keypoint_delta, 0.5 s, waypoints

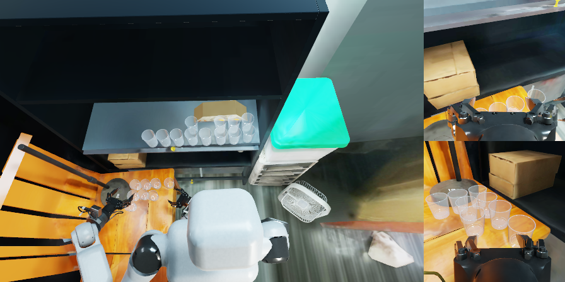R -262 1359 287, -76 50 42, 49 0 87, 69. L -469 1196 273, 28 58 76, 94 -1 -34, 88. Camera 1447, -1 90 43, 100 1 0

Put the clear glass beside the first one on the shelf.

R454511485498503470483503487
